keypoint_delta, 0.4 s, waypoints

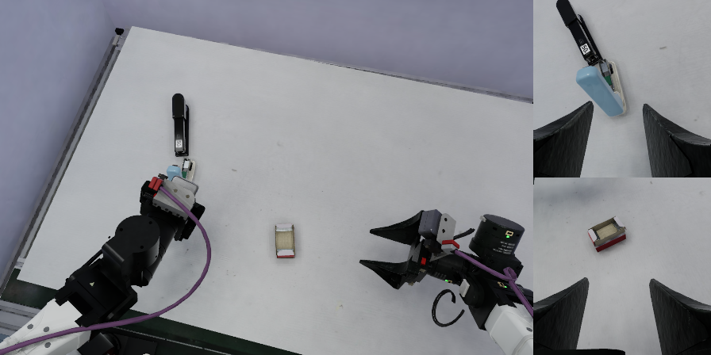R 204 650 104, -91 19 38, 41 17 90, 65. L -168 641 204, 26 37 89, 89 27 -37, 50. Camera 763, 0 94 35, 100 0 0

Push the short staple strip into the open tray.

R499500499499499498504499506 L488547495496434530456474506
